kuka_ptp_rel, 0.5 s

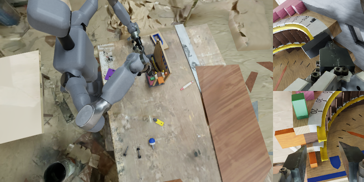R joints -110 -40 95 105 -13 38 -57, 544 -145 260, 49 17 -86, -16 98 10, 42. L joints -46 -43 125 -92 45 1 -45, 523 115 41, 36 -87 -33, 42 47 -78, 0. Camera 379 -507 1088, 3 26 -96, 100 -8 1

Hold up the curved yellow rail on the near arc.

R: PTP_REL {A1 -1.26, A2 -1.79, A3 -2.75, A4 -0.93, A5 -3.01, A6 -1.89, A7 3.87}
R: GRIP(33.2)
L: PTP_REL {A1 0.01, A2 0.00, A3 -0.02, A4 0.02, A5 0.00, A6 -0.05, A7 0.00}
